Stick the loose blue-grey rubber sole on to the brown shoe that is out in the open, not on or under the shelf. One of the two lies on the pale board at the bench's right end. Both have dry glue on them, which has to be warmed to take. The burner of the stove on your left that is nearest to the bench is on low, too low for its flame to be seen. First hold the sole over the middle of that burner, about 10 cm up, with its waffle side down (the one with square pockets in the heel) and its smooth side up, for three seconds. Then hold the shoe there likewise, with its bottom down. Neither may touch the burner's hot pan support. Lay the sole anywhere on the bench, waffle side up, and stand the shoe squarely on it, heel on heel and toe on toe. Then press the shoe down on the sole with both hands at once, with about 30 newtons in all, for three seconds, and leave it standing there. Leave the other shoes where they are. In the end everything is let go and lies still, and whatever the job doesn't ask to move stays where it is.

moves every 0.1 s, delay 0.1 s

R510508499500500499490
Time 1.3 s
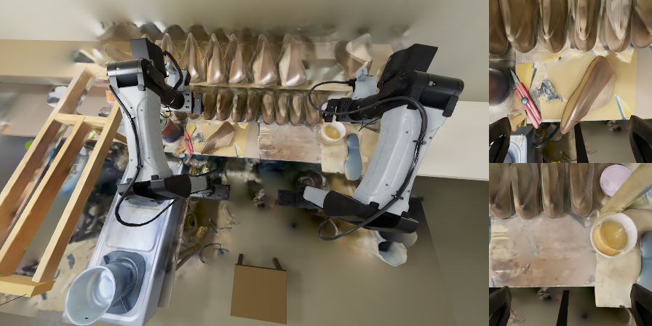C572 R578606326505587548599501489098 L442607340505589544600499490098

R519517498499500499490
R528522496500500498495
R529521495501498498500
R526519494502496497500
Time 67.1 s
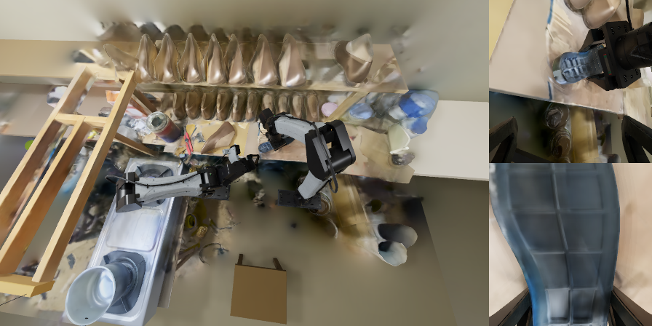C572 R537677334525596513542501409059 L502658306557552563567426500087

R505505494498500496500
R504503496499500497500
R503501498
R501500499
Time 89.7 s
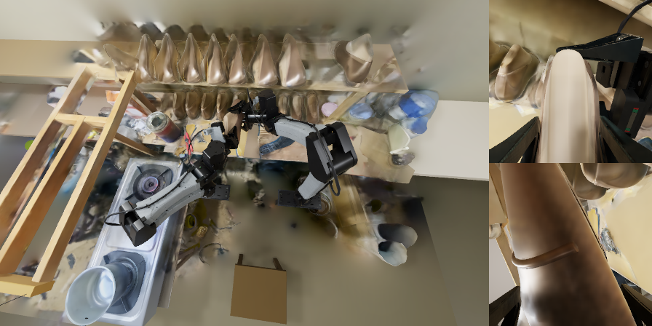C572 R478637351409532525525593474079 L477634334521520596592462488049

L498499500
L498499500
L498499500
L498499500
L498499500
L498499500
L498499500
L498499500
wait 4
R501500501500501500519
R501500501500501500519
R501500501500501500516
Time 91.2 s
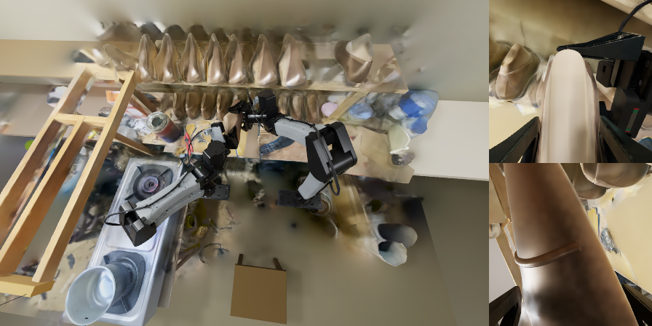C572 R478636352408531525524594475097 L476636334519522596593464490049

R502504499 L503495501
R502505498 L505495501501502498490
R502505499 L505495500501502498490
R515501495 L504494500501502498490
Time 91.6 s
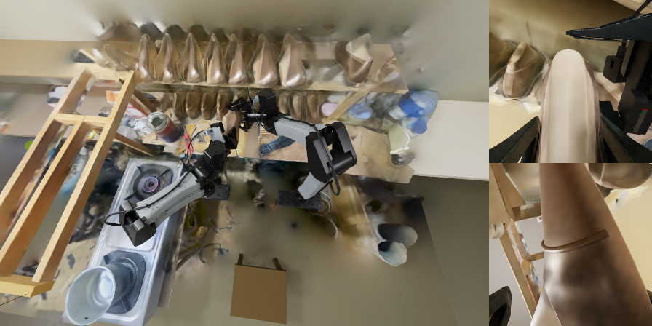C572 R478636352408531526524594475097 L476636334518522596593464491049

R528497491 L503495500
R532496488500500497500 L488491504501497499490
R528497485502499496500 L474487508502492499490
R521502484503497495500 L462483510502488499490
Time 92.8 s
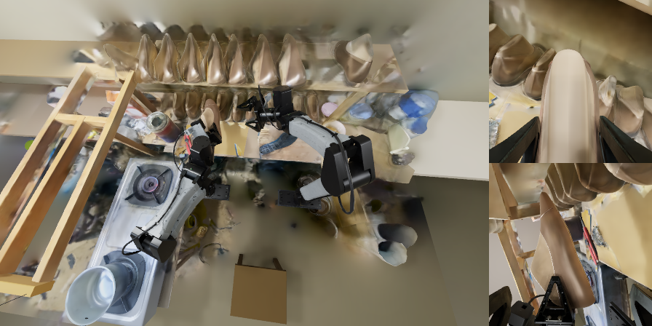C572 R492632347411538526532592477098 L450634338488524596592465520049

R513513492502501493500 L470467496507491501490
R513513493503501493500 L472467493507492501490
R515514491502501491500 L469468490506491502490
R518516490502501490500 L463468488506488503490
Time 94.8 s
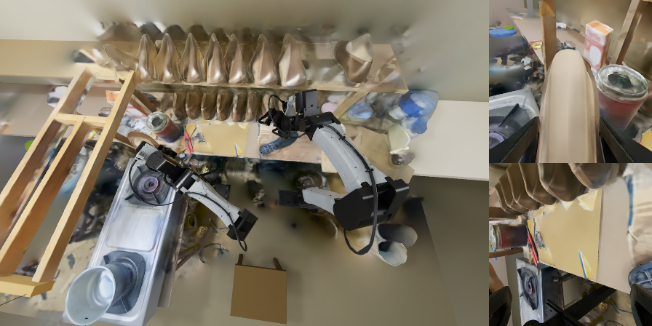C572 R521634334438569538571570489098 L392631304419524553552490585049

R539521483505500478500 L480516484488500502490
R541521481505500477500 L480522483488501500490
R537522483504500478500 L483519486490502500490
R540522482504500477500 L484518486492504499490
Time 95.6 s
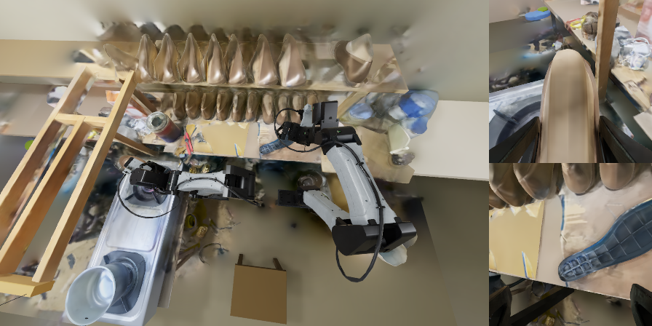C572 R542636325466579551591542496098 L377644287416537538543503590049

R537522481501500479500 L486505486500505499490
R532520484500499481500 L489500489501506500490
R526521486498499484500 L489490492502506503490
R522522487496499486500 L488483493503506505490
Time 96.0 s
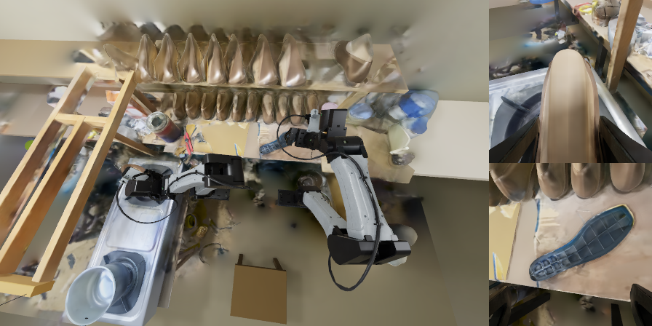C572 R551636321479580556596527497098 L373651280417542536540500592049

R519521487496500488500 L489480495503506505490
R516519488496500490500 L488477497502505506490
R514519488495500492500 L489475498502505507490
R512519489495500492500 L489476498502505507490
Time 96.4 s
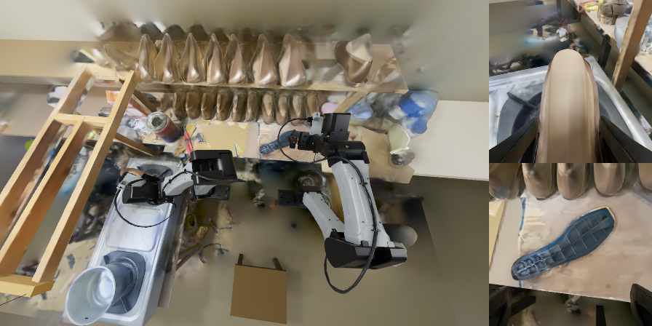C572 R555637320485580558598520497098 L371651276417543536539498592049

R511520489495500493500 L490477498502505506490
R511520489495500493500 L490478498501505506490
R511519490495500493500 L490477499501505506490
R509519491494500495500 L492478501501505506490
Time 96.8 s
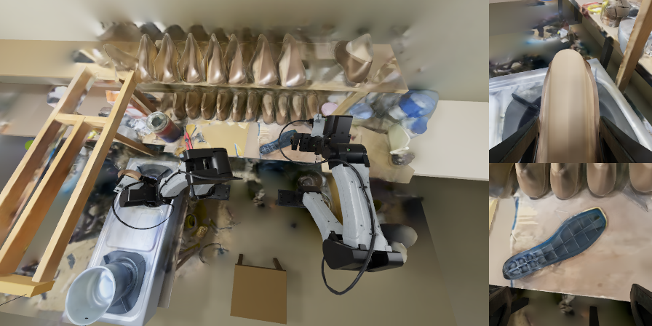C572 R557637319489580559599516498098 L369651274417543536538497592049

R507519492494500496500 L493477503501505506490
R505519492494500496500 L494478504501505507490
R504518492494500497500 L494478503501505507490
R504518492494500497500 L494479504501505506490
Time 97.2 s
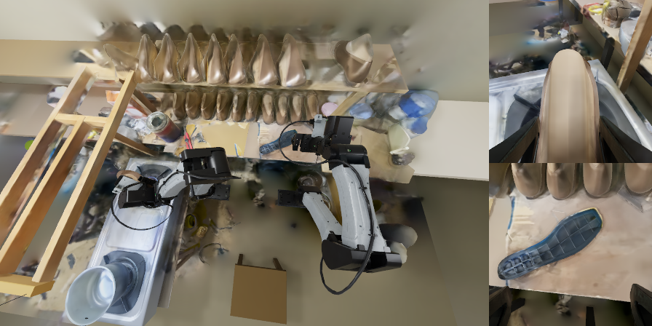C572 R558638319490580559599514498098 L369650274417542536538497592049

R503518492494500497500 L495481504501505505490
R503514494495500498500 L496483504500505504490
R502508497497500498500 L498490503500503503490
R501504499 L500496502
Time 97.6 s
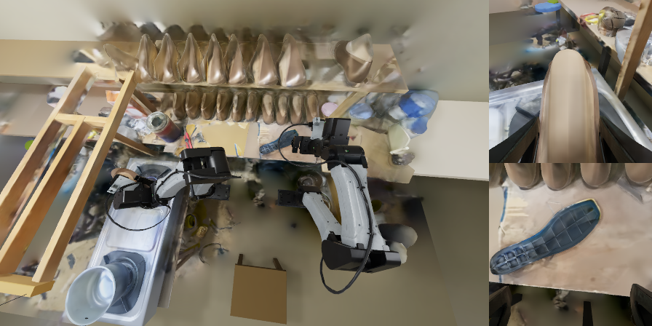C572 R559641317491582556599512497098 L367646274416538539542498591049

R501503499
R500502499
hold
hold
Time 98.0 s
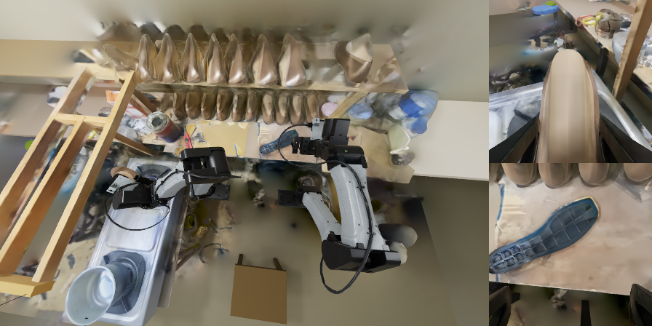C572 R559642317492583555599511497098 L367646275417538540543498590049

hold
hold
hold
hold
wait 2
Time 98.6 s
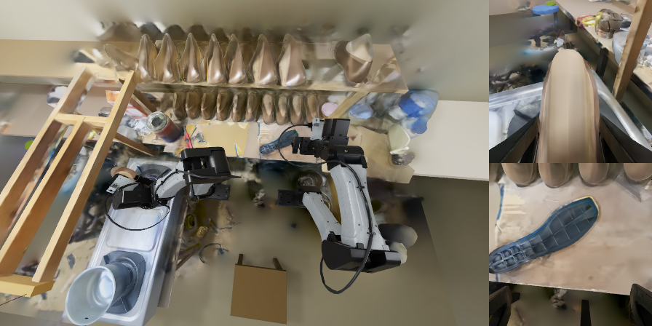C572 R559642317492583555599511497098 L367646275417538540543498590049

hold
hold
hold
hold
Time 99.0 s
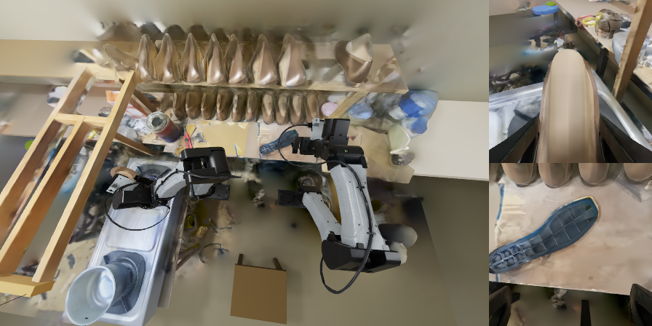C572 R559642317492583555599511497098 L367645275416537540543498590049

hold
hold
hold
hold
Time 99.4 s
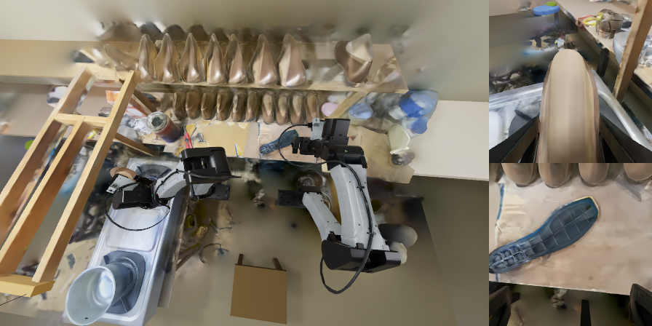C572 R559642317492583555599511497098 L367645275416538540542498591049

hold
hold
hold
hold
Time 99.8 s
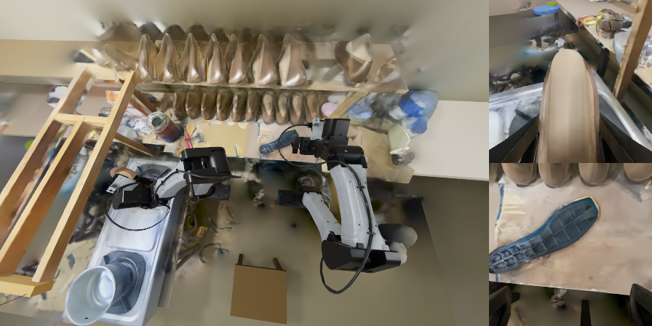C572 R559642317492583555599511497098 L367645274416538540542498591049

hold
hold
hold
hold
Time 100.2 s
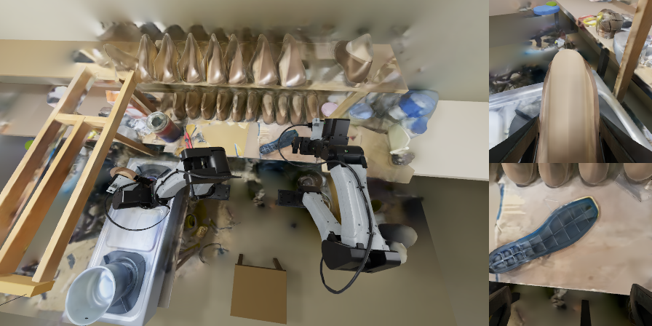C572 R559642317492583555599511497098 L367645274416538540542498591049

hold
hold
hold
hold
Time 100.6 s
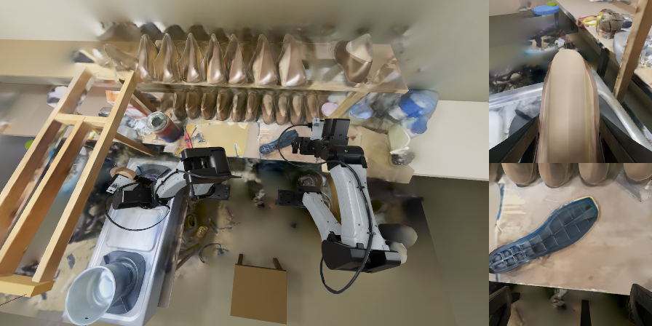C572 R559642317492583555599511497098 L367645274416538540542498591049

hold
hold
hold
hold
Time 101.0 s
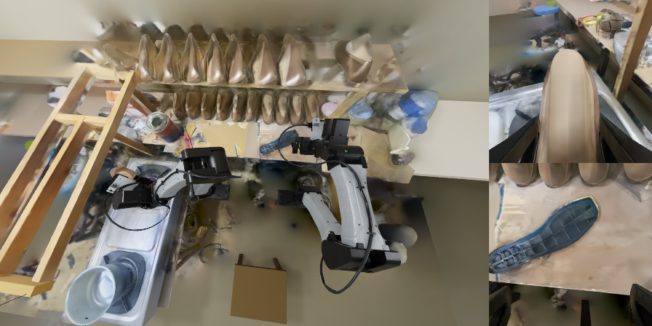C572 R559642317492583555599511497098 L367645274416538540542498591049

hold
hold
hold
L510500507498504499490
L520498514495508499490
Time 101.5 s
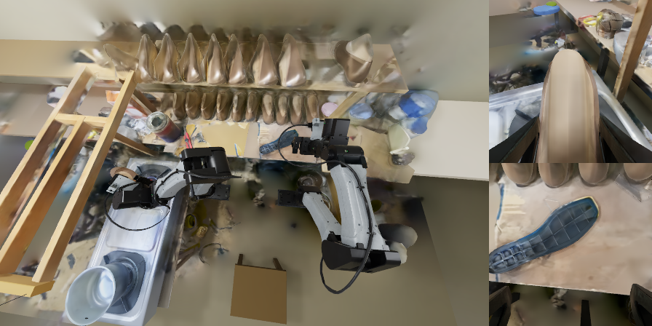C572 R559642317492583555599511497098 L368646275417538540542498591049

L530496521492513499490
L533492525490517501490
L528490525491518502490
L526483526491520503490
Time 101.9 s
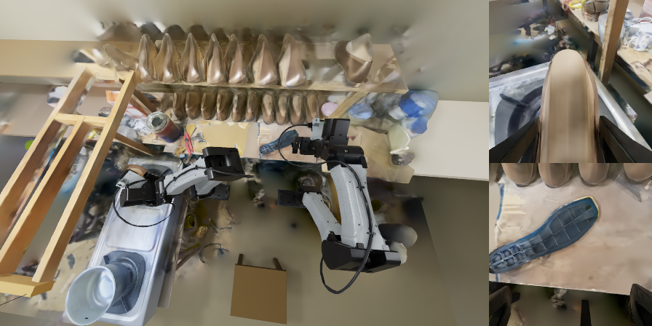C572 R559642317492583555599511497098 L380648280424547545552500586049

L527479526491521503490
L524477525492520505490
L525477525492521505490
L530479526493522502490
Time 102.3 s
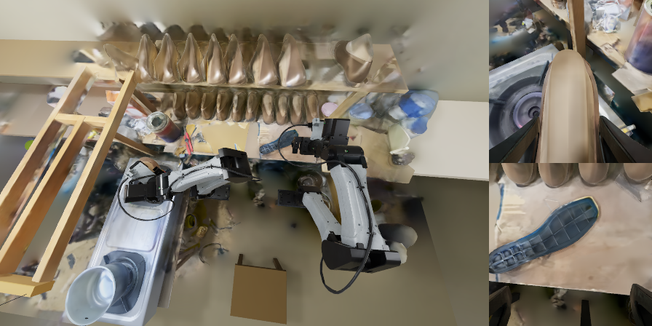C572 R559642317492583555599511497098 L389646287434554553565505576049

L526481523494520502490
L527480523495521502490
L531480524495522500490
L527483521497519500490
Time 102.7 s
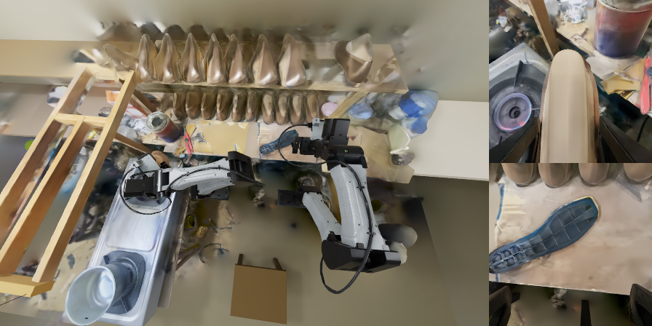C572 R559642317492583555599511497098 L400643293449562560579506561049

L527482521497520500490
L531483521497521498490
L527485519498518498490
L527485518499518497490
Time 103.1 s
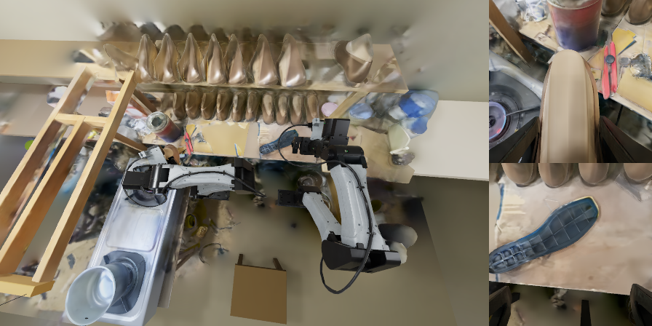C572 R559642317492583555599511497098 L410640299463566566590506544049

L532486519498519495490
L528488516499516494490
L529489516500516493490
L533489516499517491490
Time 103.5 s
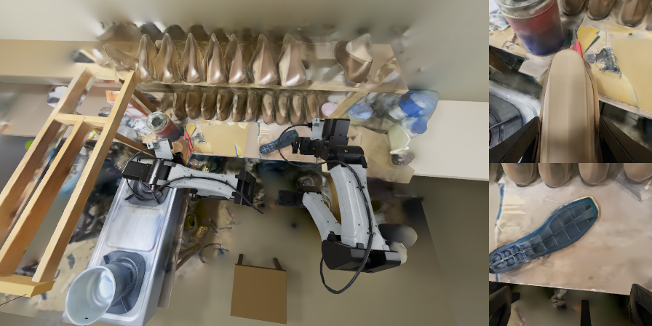C572 R559642317492583555599511497098 L419637303477569569596505527049

L529490514500515491490
L530490514500514489490
L534490516500515487490
L531491514500513487490
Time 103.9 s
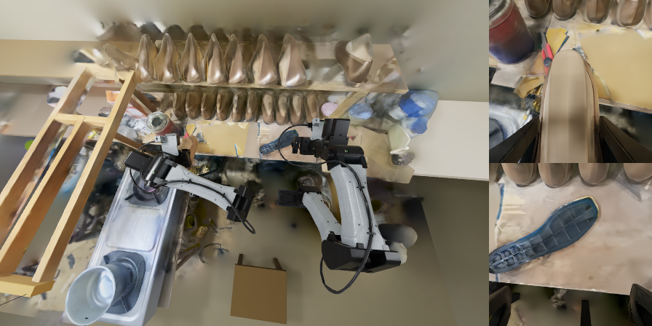C572 R559642317492583555599511497098 L429635308496571570600500506049

L533491513500512486490
L537491513499514485490
L532491512500512487490
L533491512500511486490
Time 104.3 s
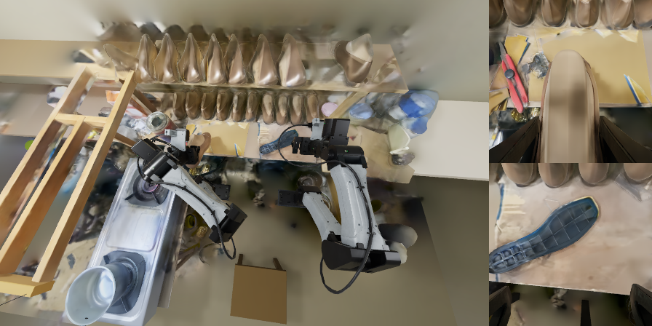C572 R559642317492583555599511497098 L440634311515572568599491488049

L537490514500513486490
L534492511499511486490
L536494510499511485490
L539496510499512485490
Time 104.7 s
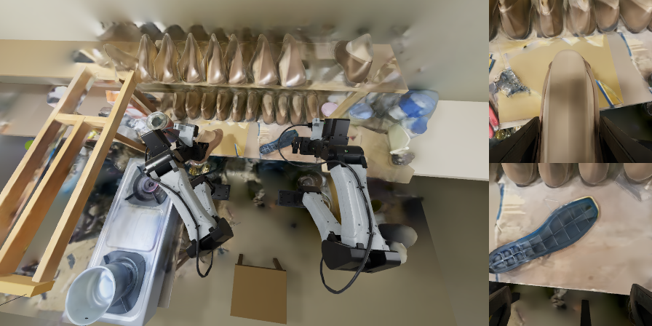C572 R559642317492583555599511497098 L450631315529568567595486472049

L538499508498512486490
L540505505495512485490
L543509505494513486490
L541510505494512487490
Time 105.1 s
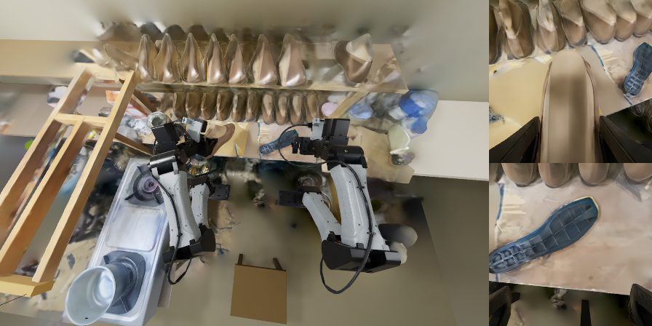C572 R559642317492583555599511497098 L463628319547560565587482454049

L541514504493511488490
L541516505494511490490
L543517505494512492490
L542519504495511494490
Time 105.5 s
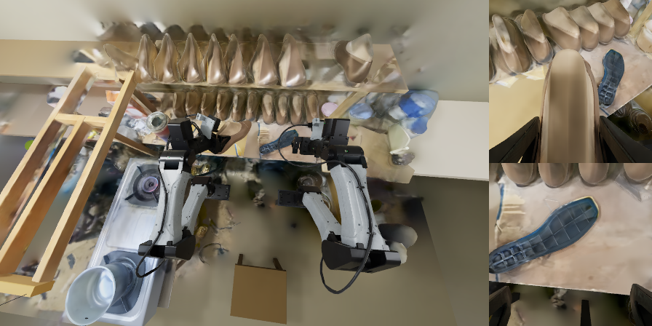C572 R559642317492583555599511497098 L477628322563552557575478438049

L541521505495510496490
L540523505496509497490
L528521503495505498490
L528522503496504500490
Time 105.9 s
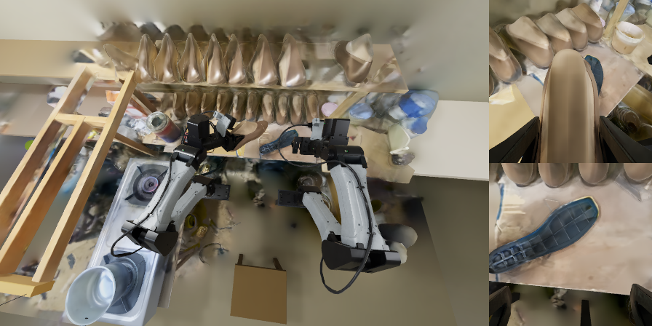C572 R559642317492583555599511497098 L491631325573547549564477427049

L532523505499505501490
L538524507500507502490
L526525504498504503490
L525526505499503505490
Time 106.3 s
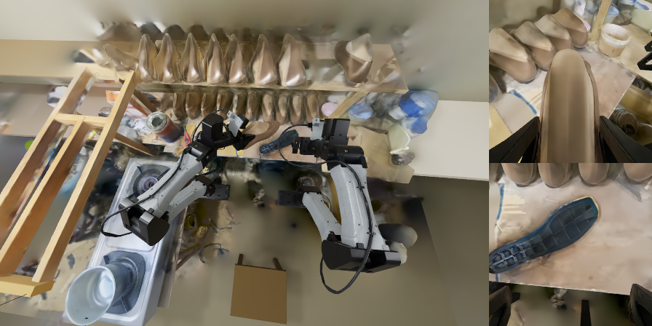C572 R559642317492583555599511497098 L503634327578544544556480420049

L530525506501503505490
L536526507503504505490
L526525505501502506490
L525525506503501507490
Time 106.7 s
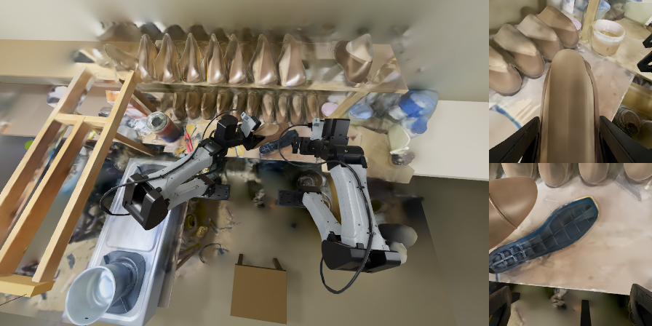C572 R559642317492583555599511497098 L514639328580544540551485415049

L529523509505501507490
L533522510507502507490
L527518509506501507490
L521512511507499505490
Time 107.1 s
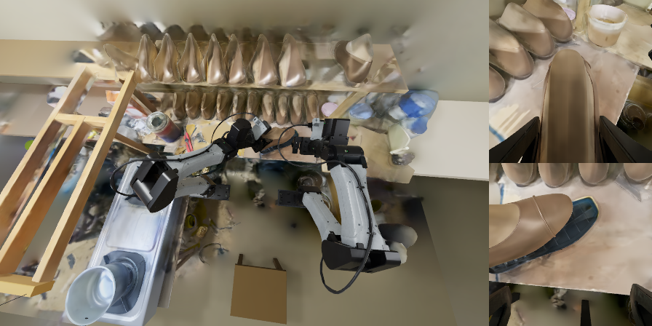C572 R559642317492583555599511497098 L523649328579549538548490413049

L518505513507499502490
L516505513506498502490
L513507510505499502490
L512506508504499502490
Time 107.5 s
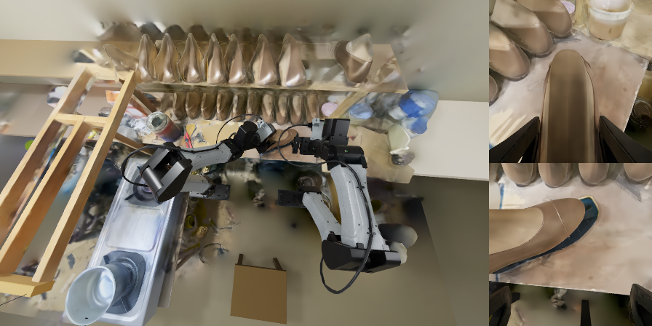C572 R559642317492583555599511497098 L527653330578548540548495412049

L510503508504499502490
L509504507504499502490
L510502508504499501490
L510503508504499501490
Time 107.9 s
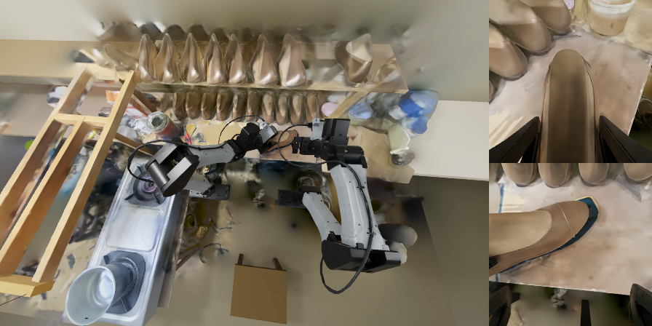C572 R559642317492583555599511497098 L529655330578548540547497412049

L509504507503499501490
L508501507503499501490
L506499506502499501490
L505497506
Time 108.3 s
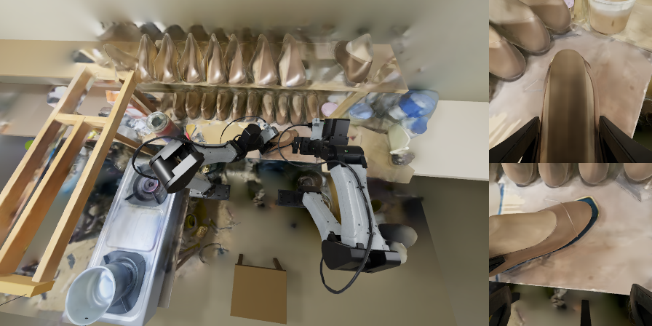C572 R559642317492583555599511497098 L530657330577549540547498412049

L505496506
L506496506
L506496506
L504497505
L502499503
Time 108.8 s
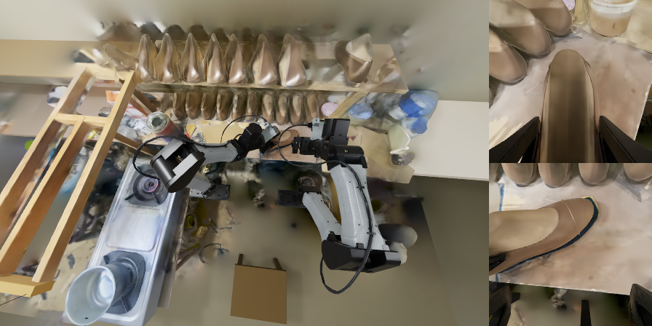C572 R559642317492583555599511497098 L531656332577548541547499412049

L500501502
hold
hold
hold
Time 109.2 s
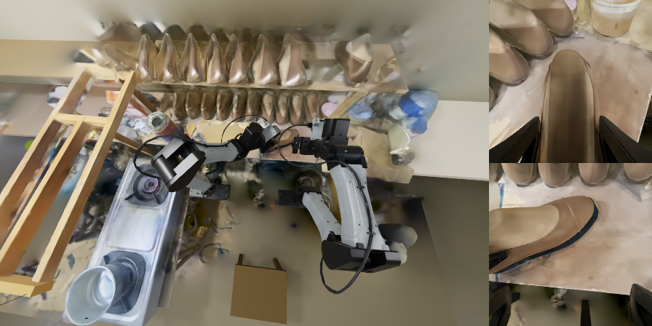C572 R559642317492583555599511497098 L531656332577548542548500412049

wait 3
L501502500501500498490
L502503500503501497490
L501508499502501497490
L498516496
L495522494
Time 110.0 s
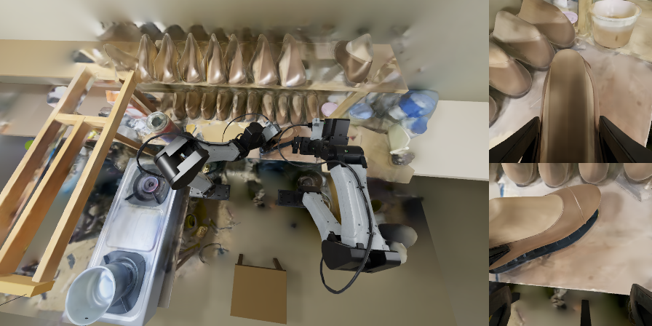C572 R559642317492583555599511497098 L534654334579542544548502412049

L493525492497501503490
L492524491498501502490
L492525491498501502490
L491524490497501503490
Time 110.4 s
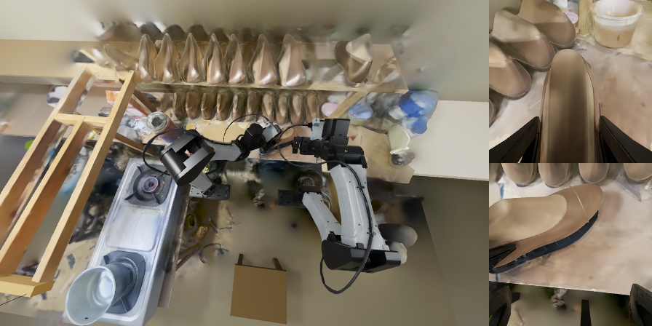C572 R559642317492583555599511497098 L534657335580540545548502412049

L491521490497501504490
L491517490497501503490
L492515491497501502490
L492514491497501502490
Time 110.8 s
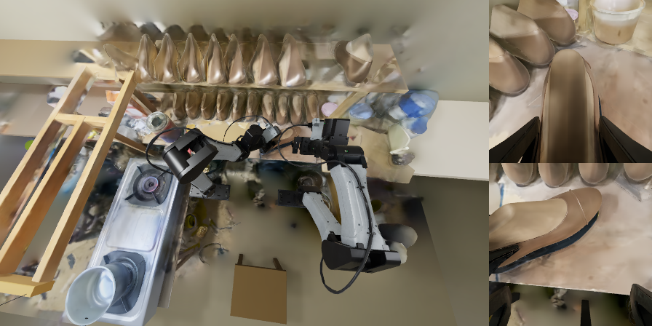C572 R559642317492583555599511497098 L534658335580541544548502412049

L491515491497501503490
L493513492497501503490
L496507495
L499502497
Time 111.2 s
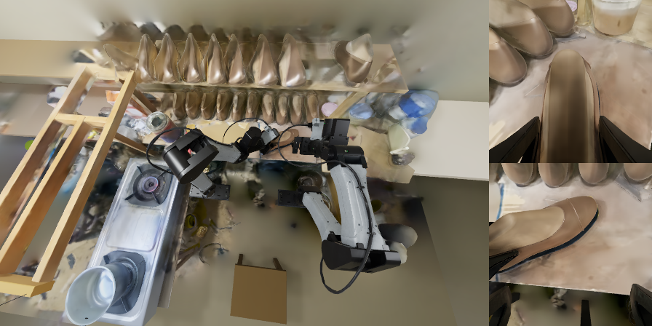C572 R559642317492583555599511497098 L532661333579544543547502412049

hold
hold
hold
hold
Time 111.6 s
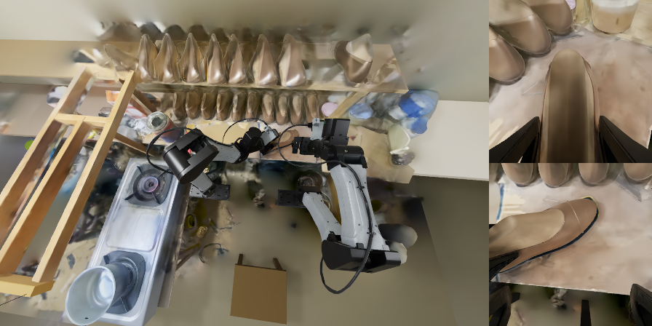C572 R559642317492583555599511497098 L532662332579545543547501412049

hold
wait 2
R500500500500500500460 L500498500501500499527
R500500500500500500460 L500499500501500499527
R500500500500500500460 L500500500500500500522
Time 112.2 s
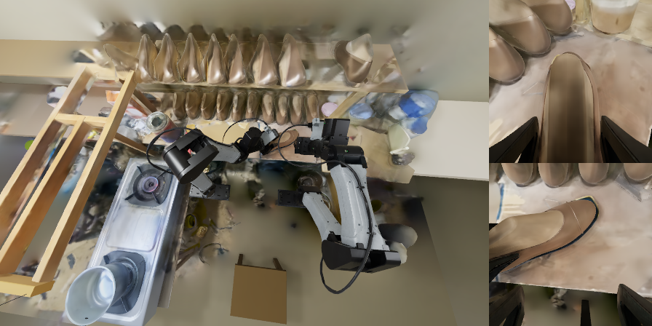C572 R559642317492583555599511497058 L533660333580541543547502412074

R500500500500500500460 L497507499498499502500
R500500500500500500460 L497507499
R500500500500500500473 L498505500
R500500500500500500489 L498505500
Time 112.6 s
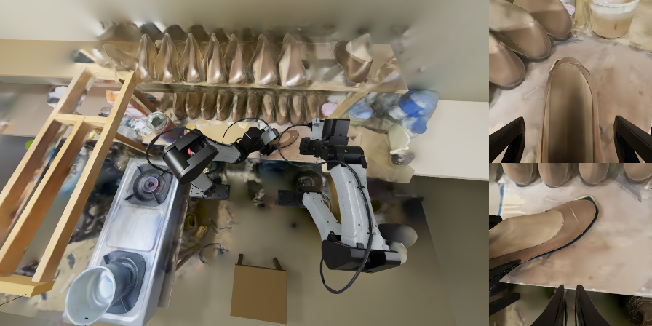C572 R559642317492583555599511497005 L532660332580542543547502412074

L498505500
L498504499
L498504500
L491493495
L483481491
R499505507498501501500 L485472493498501504500
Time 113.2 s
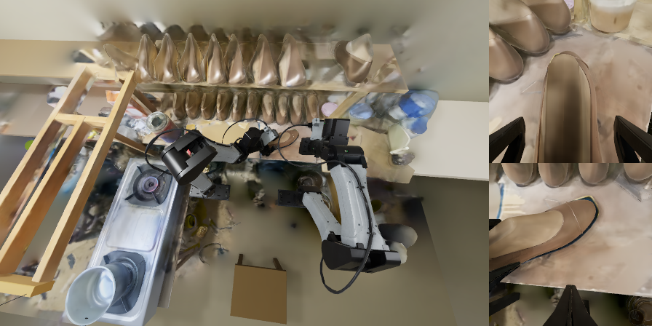C572 R559642317492583555599511497000 L529661330578547541546500411074

R499509514496501502500 L491470499496502507500
R498513522494501502500 L501474505494504510500
R496514526493500502500 L509468512495505509500
R496511529494500503500 L512466513495505510500
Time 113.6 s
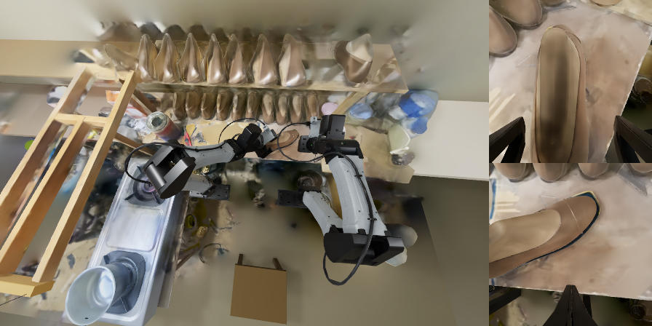C572 R559649321492588547599512495000 L525658326569565532544496411074

R495506533496501503500 L512469513494506511500
R495502537498501503500 L511474514492506513500
R494503537497500503500 L511479513491506514500
R493503535497500503500 L511480514492506512500
